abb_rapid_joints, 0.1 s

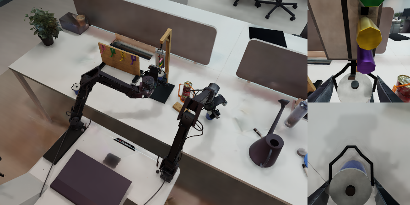R joints -2 117 89 -44 10 33, 456 -358 49, 26 -20 -95, -60 -80 0, 65. L joints -50 115 75 36 -56 -2, 449 -8 222, 99 9 -8, 9 -100 -2, 65. Camera -399 -448 1189, 53 30 -80, 49 -87 0
T_ROB_R: MoveAbsJ [-2.2,116.5,88.7,-44.3,10.1,32.8], vmax, fine, tool0;
T_ROB_R: g_MoveTo 64.9;
T_ROB_L: MoveAbsJ [-50.0,114.7,74.6,36.2,-56.0,-1.6], vmax, fine, tool0;
T_ROB_L: g_MoveTo 65.1;

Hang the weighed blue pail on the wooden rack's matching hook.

T_ROB_R: MoveAbsJ [-2.2,116.5,88.7,-44.3,10.2,32.8], vmax, fine, tool0;
T_ROB_R: g_MoveTo 30.2;
T_ROB_L: g_MoveTo 23.6;
